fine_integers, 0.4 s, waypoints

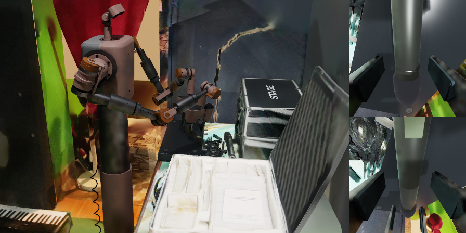R 437 85 105, -15 31 -94, -90 -44 0, 59. L 388 183 104, -5 -4 -100, -89 -44 6, 59. Camera 511 -1839 883, -9 93 -34, 100 10 0
43658,8456,10518,-24848,15419,4352,5892,38819,18276,10424,26210,-16226,-358,5871

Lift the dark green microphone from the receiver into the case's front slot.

43001,9428,6867,-24890,15419,4373,1980,38577,18358,7155,26237,-16134,-510,1960
